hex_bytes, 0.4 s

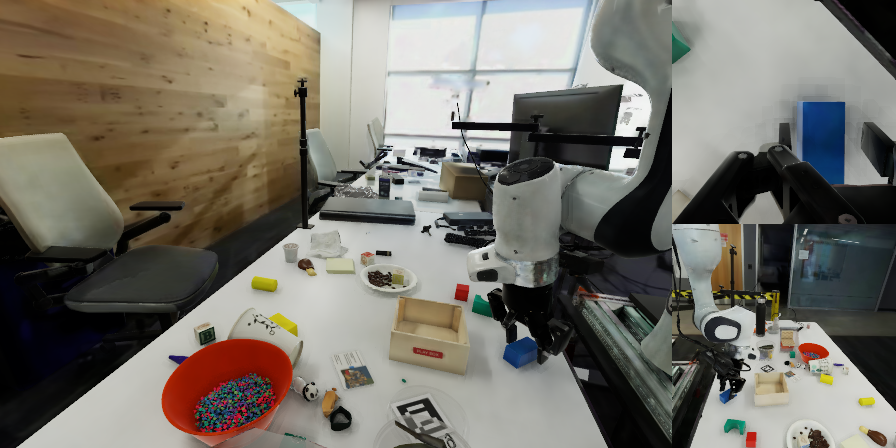R 353 403 486, 26 96 10, 45 -3 -89, 56. Camera 430, 0 33 94, 100 -1 0

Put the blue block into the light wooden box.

7FC8008047FA8027F6D95
